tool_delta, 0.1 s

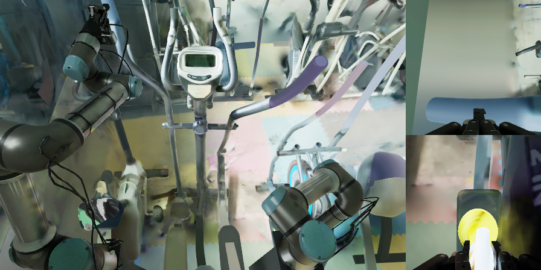R 513 1654 418, 4 100 1, 100 -4 4, 32. L -377 485 920, 15 -16 98, 3 99 16, 1. Camera 2043, -1 83 56, 100 1 0

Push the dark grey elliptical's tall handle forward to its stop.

R500500500500500500468 L500505505499500500499
